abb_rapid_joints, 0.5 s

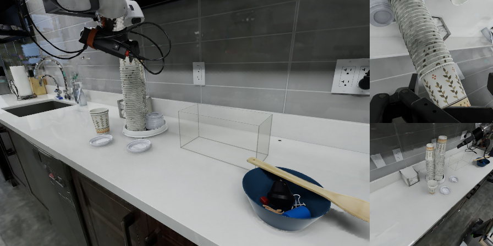R joints 9 -13 -13 -126 59 131 -62, 597 79 363, 48 64 -60, -52 76 40, 88. Camera 130 -571 358, 75 57 -34, 59 -80 -5
MoveAbsJ [9.3,-12.9,-12.9,-126.0,58.7,131.2,-61.7], vmax, fine, tool0;
g_MoveTo 87.6;

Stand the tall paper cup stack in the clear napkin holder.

MoveAbsJ [12.6,-10.3,-18.4,-128.7,88.1,130.0,-102.9], vmax, fine, tool0;
